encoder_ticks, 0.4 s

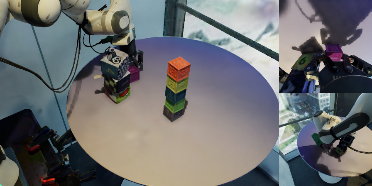R joints 21 49 -2 -87 -15 128 125, 654 179 28, -3 -25 -97, 100 -8 -1, 55. Camera 128 -609 807, 42 59 -69, 81 -59 0
2282,2601,2029,1057,1875,3499,3471,55

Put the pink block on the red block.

2287,2607,2024,1071,1876,3488,3470,15
